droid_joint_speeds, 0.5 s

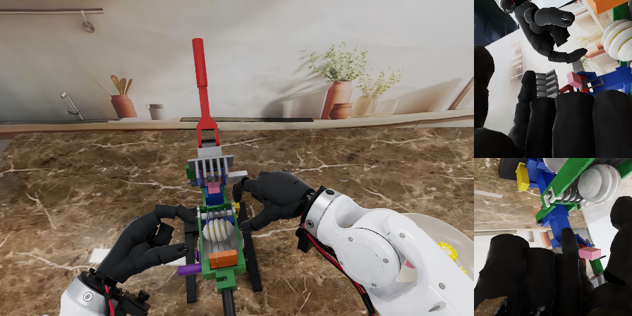R joints -81 -63 63 -101 -44 -10 20, 448 -27 164, -17 82 -55, -98 -20 1, 46, tips -7 -117 205, 8 -175 197, -25 -133 94, -8 -135 88, 8 -125 80. L joints 101 -53 -60 -101 -3 -29 15, 367 67 228, -3 -90 43, 99 -9 -12, 36, tips -14 125 201, -2 168 193, -23 131 94, -13 128 84, 4 124 76. Camera 160 -10 625, 69 0 -73, 0 -100 0

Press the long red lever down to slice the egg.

[0.02, 0.08, 0.06, 0.10, 0.22, -0.17, 0.10, 0.51, 0.000, 0.000, 0.000, 0.000, 0.000, 0.000, 0.000, 0.000, 0.000, 0.000, 0.000, 0.000, 0.000, 0.000, 0.000, -0.03, 0.20, -0.12, -0.17, -0.33, 0.24, -0.14, 0.61, 0.000, 0.000, 0.000, 0.000, 0.000, 0.000, 0.000, 0.000, 0.000, 0.000, 0.000, 0.000, 0.000, 0.000, 0.000]
